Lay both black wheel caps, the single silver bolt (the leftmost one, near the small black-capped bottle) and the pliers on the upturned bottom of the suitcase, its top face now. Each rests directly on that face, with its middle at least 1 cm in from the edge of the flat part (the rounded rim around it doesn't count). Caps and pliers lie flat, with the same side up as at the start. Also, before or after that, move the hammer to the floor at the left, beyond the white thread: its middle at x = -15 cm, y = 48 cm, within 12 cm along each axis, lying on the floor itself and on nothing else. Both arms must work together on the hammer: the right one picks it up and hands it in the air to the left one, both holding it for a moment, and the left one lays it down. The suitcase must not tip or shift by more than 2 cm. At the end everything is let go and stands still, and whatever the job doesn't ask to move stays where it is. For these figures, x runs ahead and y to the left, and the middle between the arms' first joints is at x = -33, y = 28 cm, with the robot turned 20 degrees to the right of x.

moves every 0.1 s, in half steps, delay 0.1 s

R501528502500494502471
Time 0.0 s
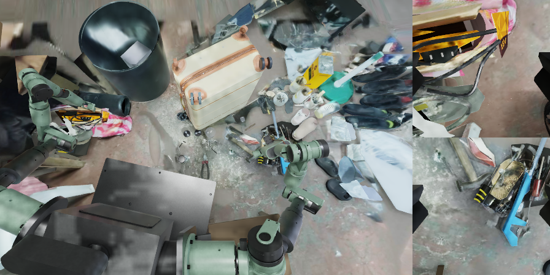C577 R573734297505597524588484545077e592718243 L350745346502600502598499480077e325722306

R501558506501490506471
R502590507500486508479
R504612507500482510500e517528389
R505620505499482512506e511522394
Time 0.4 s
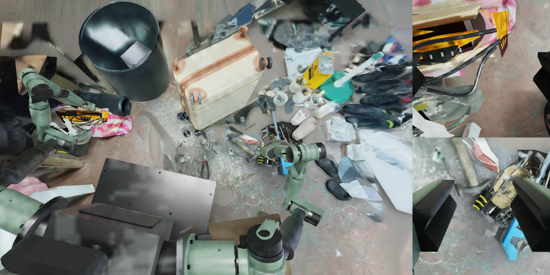C577 R573748300499597525584487553044e593722230 L350745346502600502598499480077e325722306

R507622506499482512500
R504622507499482512500
R504620507501482513500
R504618509501482513500
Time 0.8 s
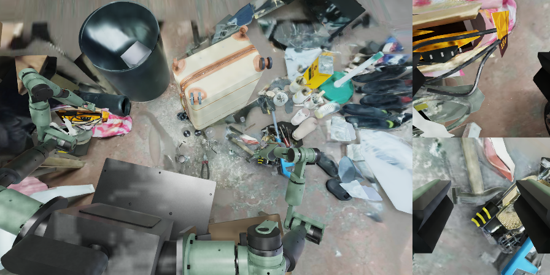C577 R576774302488596525575492566046e593726213 L350745346502600502598499480077e325722306

R504620509499482512500
R502604509500486510500
R500586508500488508500
R500564508500490508500
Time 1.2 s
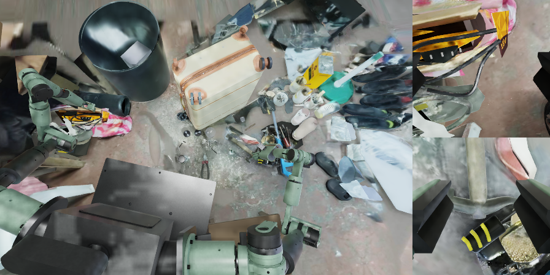C577 R578798303478595522565497576046e591728208 L350745346502600502598499480077e325722306

R501548506501494506500
R497524505
R495504503
R497498503
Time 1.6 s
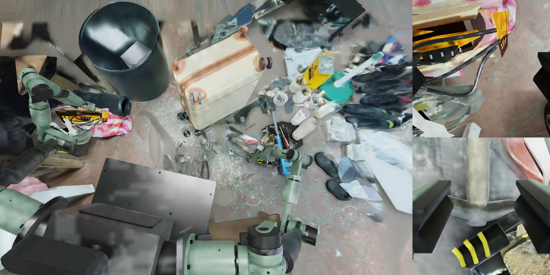C577 R578807304475595521561499579046e590729210 L350745346502600502598499480077e325722306

R497498503
hold
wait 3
R484522508
R470542515500502500500
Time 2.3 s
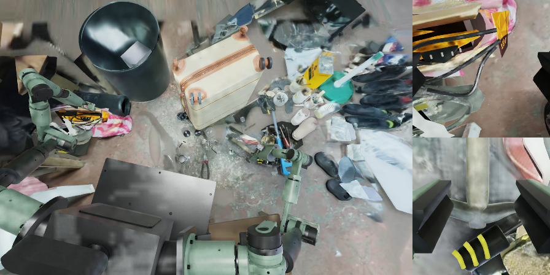C577 R577808304474594521561499579046e589729210 L350745346502600502598499480077e325722306

R470554515
R478562513
R488552505
R495538503
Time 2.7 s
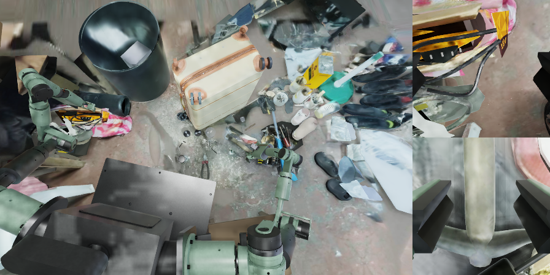C577 R572819307474594521562499578046e583732213 L350745346502600502598499480077e325722306

R500528502
R500520500
R500510500
hold
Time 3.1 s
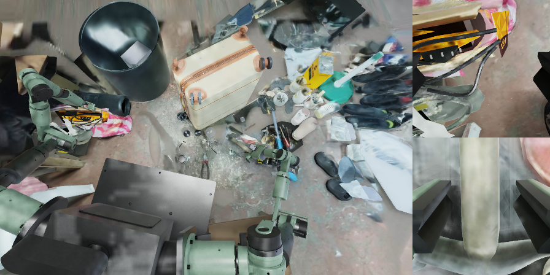C577 R572825307474594521562499578046e582732214 L350745346502600502598499480077e325722306

hold
hold
hold
R500500500500502500460
R500500500500502500460
